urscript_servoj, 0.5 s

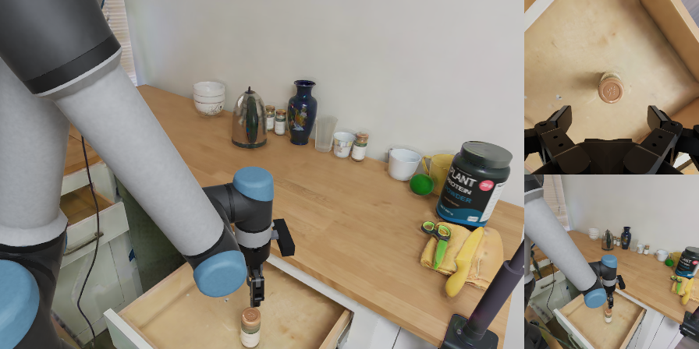R joints -214 -71 137 -156 -90 7, 406 -111 7, 0 0 -100, -65 -76 0, 85. Camera -13 -442 630, 69 51 -51, 61 -79 3
servoj([-3.7304, -1.2339, 2.3881, -2.7246, -1.5701, 0.1214])
rq_move(0)

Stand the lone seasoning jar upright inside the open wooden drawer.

halt
